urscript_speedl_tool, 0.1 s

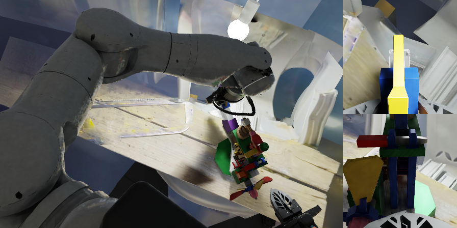R 287 842 59, -38 38 84, 91 0 41, 0. L 159 818 334, -5 99 13, 91 -1 42, 25. Camera 972, 0 94 33, 100 0 0

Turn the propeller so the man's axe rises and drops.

speedl(in_tool([-0.005, -0.003, 0.001, 0.00, 0.00, 0.00]), a=5) # right
rq_move(255) # right
speedl(in_tool([0.000, 0.000, 0.000, 0.00, 0.00, 0.00]), a=5) # left
rq_move(255) # left
